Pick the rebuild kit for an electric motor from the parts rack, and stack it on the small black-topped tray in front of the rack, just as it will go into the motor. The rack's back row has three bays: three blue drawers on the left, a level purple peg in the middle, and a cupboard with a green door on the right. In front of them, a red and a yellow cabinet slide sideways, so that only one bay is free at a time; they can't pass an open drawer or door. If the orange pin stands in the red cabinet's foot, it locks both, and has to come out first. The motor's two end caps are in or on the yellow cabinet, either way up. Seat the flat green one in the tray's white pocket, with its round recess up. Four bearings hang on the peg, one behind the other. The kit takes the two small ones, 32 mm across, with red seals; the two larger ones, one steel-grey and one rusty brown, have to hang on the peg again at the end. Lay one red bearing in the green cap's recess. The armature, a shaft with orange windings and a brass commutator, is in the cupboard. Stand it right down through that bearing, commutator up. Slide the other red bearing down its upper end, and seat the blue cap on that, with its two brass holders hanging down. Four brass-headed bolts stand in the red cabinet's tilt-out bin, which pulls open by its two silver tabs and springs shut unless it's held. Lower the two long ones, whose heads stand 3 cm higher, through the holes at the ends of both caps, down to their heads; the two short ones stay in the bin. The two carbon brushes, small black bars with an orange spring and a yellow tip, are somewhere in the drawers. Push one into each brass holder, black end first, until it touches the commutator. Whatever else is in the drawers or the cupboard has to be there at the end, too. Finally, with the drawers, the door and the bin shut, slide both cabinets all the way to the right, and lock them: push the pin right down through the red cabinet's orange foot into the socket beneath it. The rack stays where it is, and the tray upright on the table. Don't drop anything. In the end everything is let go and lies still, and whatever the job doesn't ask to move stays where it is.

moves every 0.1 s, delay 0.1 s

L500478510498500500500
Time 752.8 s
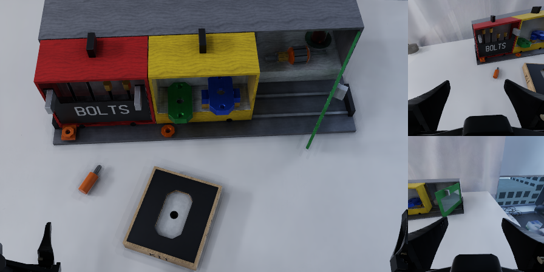C561 R584646294514518597599501485099 L429656296494537593599516500099

L500457520496500499500
L505446534496502499500
L510447543497504498500
L518466543498507498500
L523480541499508496500
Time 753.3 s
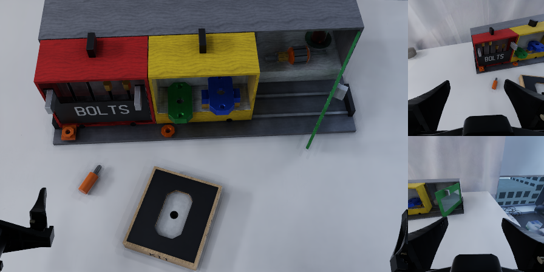C561 R584646294514518597599501485099 L432639308499543590599515494099

L527489538499508496500
L520492528499506496500
L522493527500506496491
L527495529501507496491
L533495533501508494495
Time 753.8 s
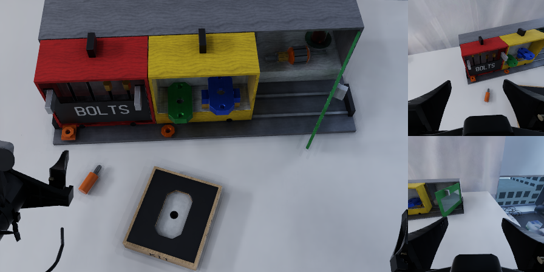C561 R584646294514518597599501485099 L441637319510545589598511483090

L525495526501505495500
L526496524501504494492
L530498526502505493492
L536499529502506493500
L527498523502504494500
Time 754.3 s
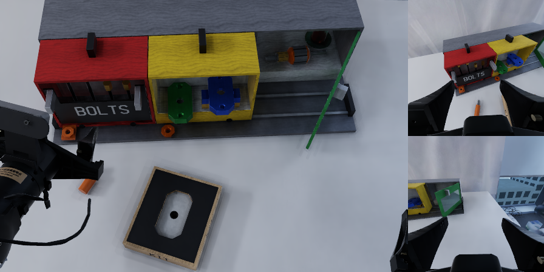C561 R584646294514518597599501485099 L453637330521544587596507474082

L528498521503502494492
L532500522503501493492
L538500525504501494500
L527500519503500496500
L527501518503498496492
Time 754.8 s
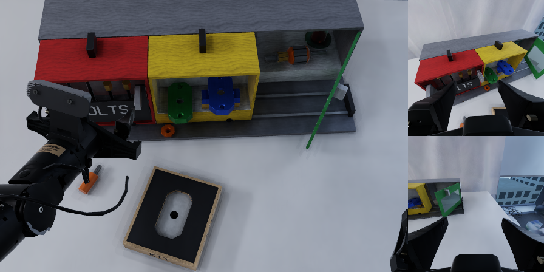C561 R584646294514518597599501485099 L466639338527541587595500470074

L532503518504497496492
L538505519504496496500
L527503515503496497500
L526508513503494498500
L529514512502491498500
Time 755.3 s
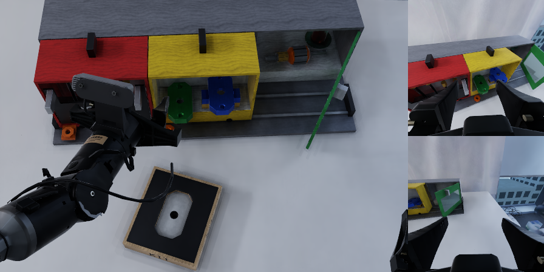C561 R584646294514518597599501485099 L478641344526537589596497473067

L534519512502489499500
L523514509501491499500
L514521507500490500500
L510530506500488501500
L510536506500487501500
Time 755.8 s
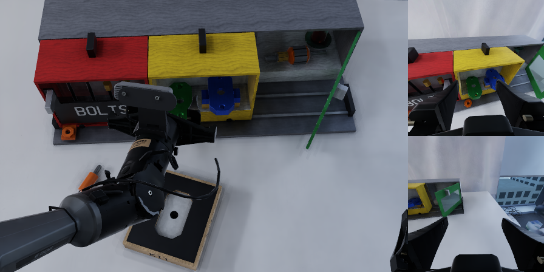C561 R584646294514518597599501485099 L488650347514536592599498486067

L508529504500490501500
L503524503500491500500
L499521502501492500500
L498520502501492499500
L499518501501494499500
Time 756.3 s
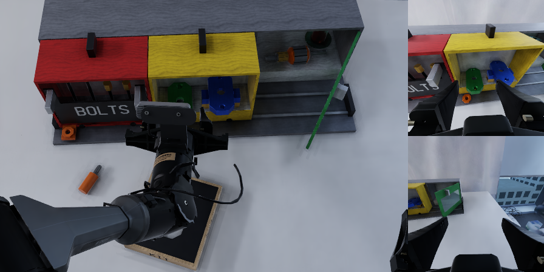C561 R584646294514518597599501485099 L490661348502536593600501497067

L499515501501495499500
L500512501501496500500
L500510501501496500500
L500510501501496499500
L500510501501496499500
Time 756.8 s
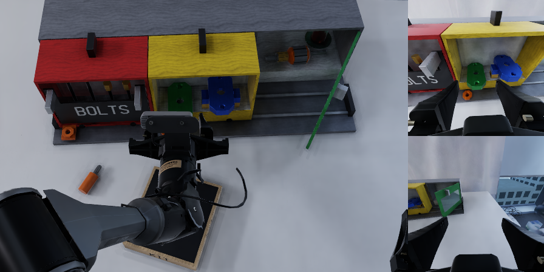C561 R584646294514518597599501485099 L489666348498535593600502502067

L500510500501496499500
L500507500501497499500
L500504500
hold
hold
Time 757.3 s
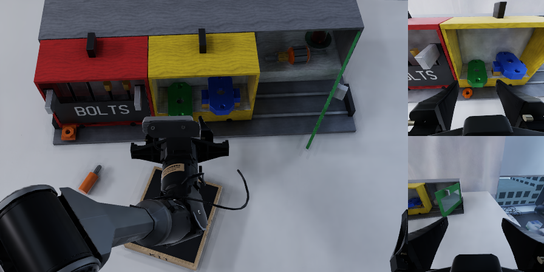C561 R584646294514518597599501485099 L489669348496535594600502504067

hold
L500504509
L499506517
L499505515
L499505516
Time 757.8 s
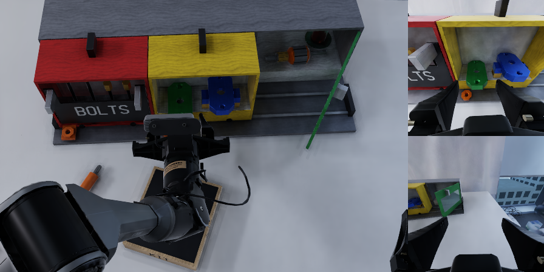C561 R584646294514518597599501485099 L489670352494534594600501506067

L501505515
L502506515500501499500
L501505511
L501504509
L501504509
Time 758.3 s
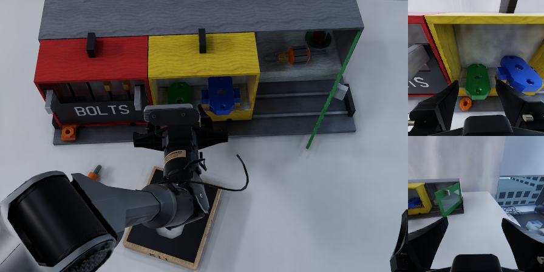C561 R584646294514518597599501485099 L488671356494533594600500506067

L501504510
L501504510
L501504510
L501504508
L501503505500501500494
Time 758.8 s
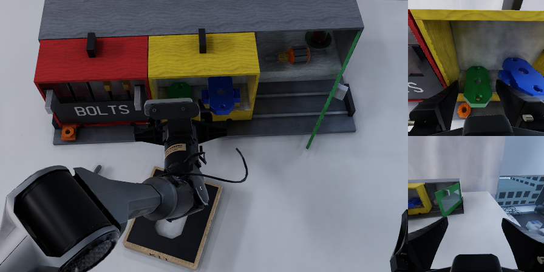C561 R584646294514518597599501485099 L488672360494533594600500506067

L501503503500501500494
L501502502500501500488
L501501502500500500488
L501500502500500500488
L501500502500501500488
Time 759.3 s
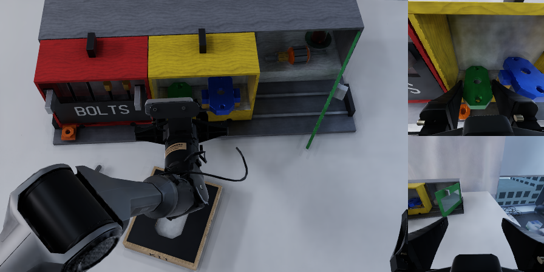C561 R584646294514518597599501485099 L489673360494533594600500506047

L500501501499500500488
L500501501499500500488
L500501500499500501494
L500501500500500500494
L500501500500500500494
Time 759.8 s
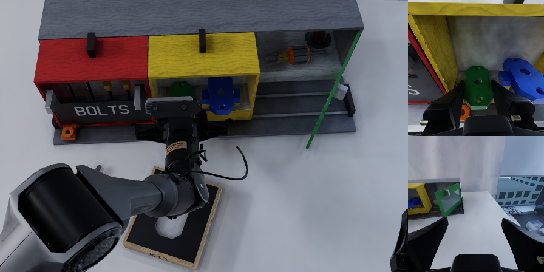C561 R584646294514518597599501485099 L489673361495533594600500506046

L499501500500500500504
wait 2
R500486505499500500500 L500498494
R500472510498500500500 L501495488
R500459514498500500500 L501493483
R500467511 L500493485
R498470515500498500500 L501493480
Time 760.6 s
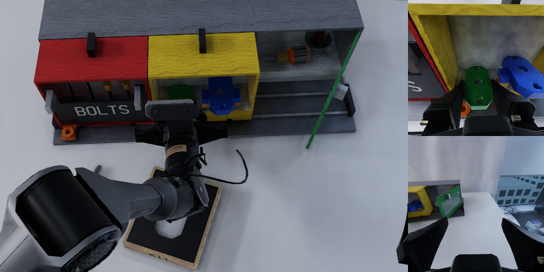C561 R584637297514521597599501486099 L489673358495534594600500506046

R495470521499497500500 L501492475
R493468524500496500500 L501492472
R482472526503491500500 L501491471
R472479527505487500500 L500490470
R469484525505485501500 L500489472
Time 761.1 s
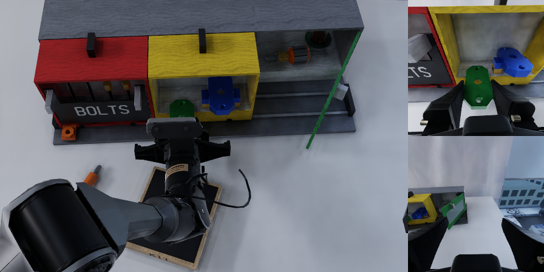C561 R580628306505521598600501495099 L490673348495535593600502505046

R465484523506485502500 L499489481502498498500
R463484522506485502500 L498489491502498498500
R463485520505485503500 L498488497503498498500
R461486518505485504500 L497484499501498493500
R459486516505484505500 L496481500499497488500
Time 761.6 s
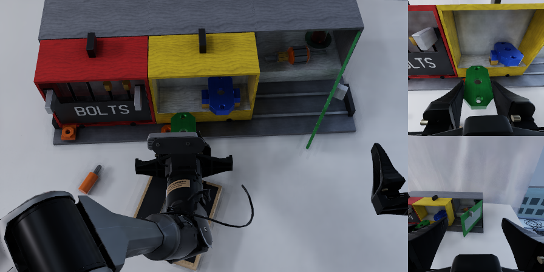C561 R565624314484516597599502516099 L490673343495537593600501505046

R461487514504485505500 L496480500497497485500
R459488512504484505500 L496481500496497483500
R456489510504483505500 L496482499495497482500
R458490508503484505500 L497483499496497483500
R456490505503483506500 L497481498496497483500
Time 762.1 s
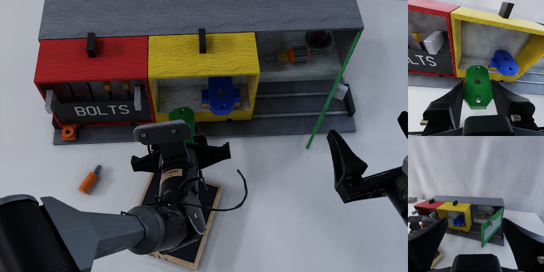C561 R549620318463510592593509536099 L490668343500544590598481509046

R454491504503482506500 L497480497496497482500
R458492502502484505500 L497481497496498483500
R457492500502484506500 L498480496496498483500
R455493498501483507500 L499479495496498482500
R460493498501485506500 L499480496497498484500
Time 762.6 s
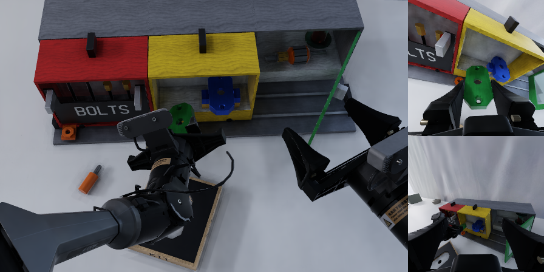C561 R533618319443505582582515556099 L490662342509550586591461513046

R459493496500484507500 L499479495496499483500
R456495494500483507500 L499478494496499481500
R461494494500485507500 L499479494496499483500
R460494492500484508500 L499478492496499483500
R458494490499483508500 L499477491496500482500
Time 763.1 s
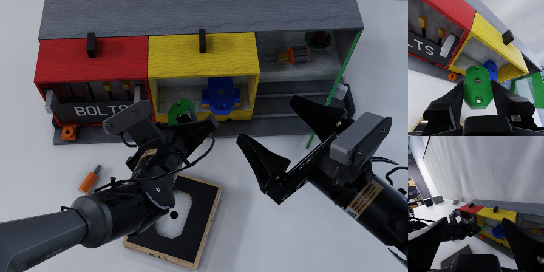C561 R517618318428501569567523570099 L490656341519553583581443518046

R463495490499485507500 L499479491496500484500
R461495488499485508500 L500477490496500482500
R459496487499484510500 L501475489496501482500
R464496488499486509500 L500477489497500484500
R479495493499491506500 L502473487497501482500
